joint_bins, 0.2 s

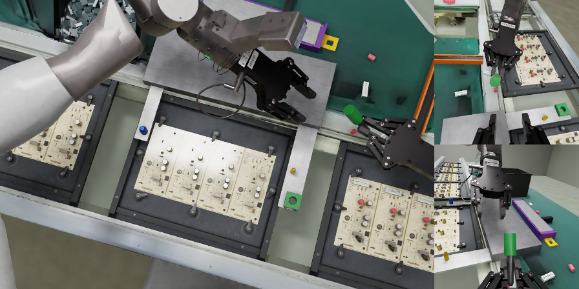R joints 10 56 -40 -90 39 -21 42, 398 -116 67, 33 93 -19, 95 -32 8, 9. L joints -48 38 60 -84 -32 17 -66, 396 -6 96, -18 -84 -51, -98 15 11, 37. Camera 141 45 854, 20 8 -98, 27 -96 -2

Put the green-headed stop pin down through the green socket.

128 128 128 129 128 128 128 0 123 119 133 141 121 122 127 137
